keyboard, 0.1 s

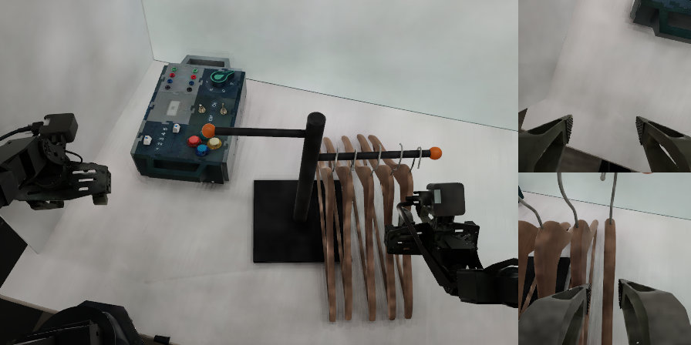R 283 675 382, -1 53 85, 100 -1 2, 25. L -323 647 385, -5 97 23, 99 3 10, 68. Camera 835, 0 82 57, 100 0 0

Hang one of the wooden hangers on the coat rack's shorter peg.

R> r1 x1
